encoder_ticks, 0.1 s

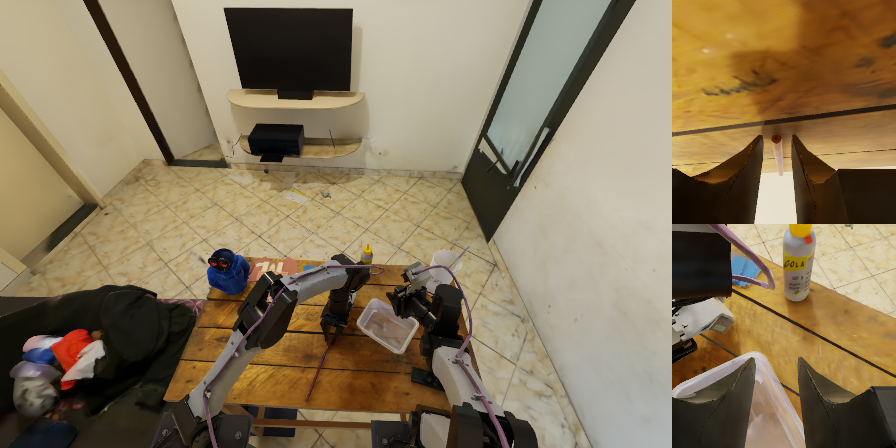R joints -10 65 22 23 -38 -12, 328 -215 141, 83 48 -27, 50 -87 0, 32. L joints -45 142 115 -78 7 -25, 244 -36 12, -26 8 -96, -32 -95 1, 21. Camera -88 -64 832, 70 2 -71, 3 -100 0
1939,2786,2297,2312,1616,1911,32,1536,3659,3359,1161,2133,1762,21

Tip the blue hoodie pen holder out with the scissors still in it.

1939,2786,2297,2312,1616,1911,32,1539,3654,3363,1158,2136,1765,22
